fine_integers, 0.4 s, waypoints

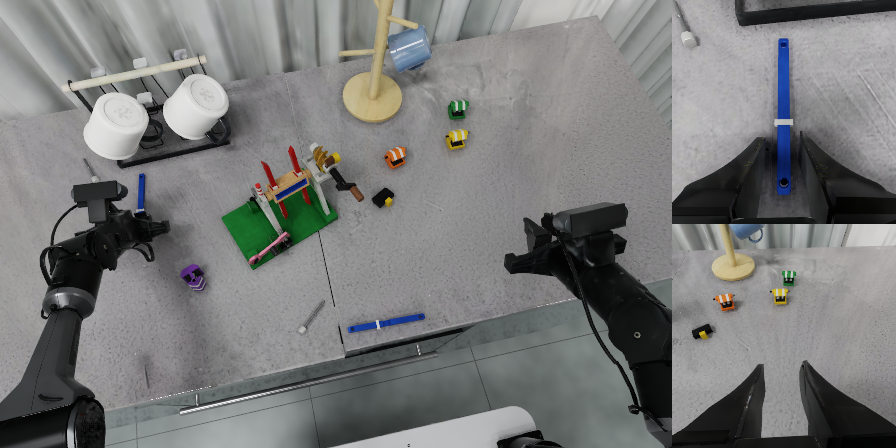R 327 -338 178, 82 1 -57, 0 -100 -1, 27. L 541 307 13, 61 -2 -80, -6 -100 -2, 24. Camera 141 -2 759, 39 -7 -92, -20 -98 -1
32733,-33813,17761,-27803,-30,-14475,2699,54132,30733,1347,29722,-955,10032,2435

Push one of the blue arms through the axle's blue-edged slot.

32759,-33798,17777,-27800,-28,-14475,2720,54319,30668,1427,29701,-906,10100,2209
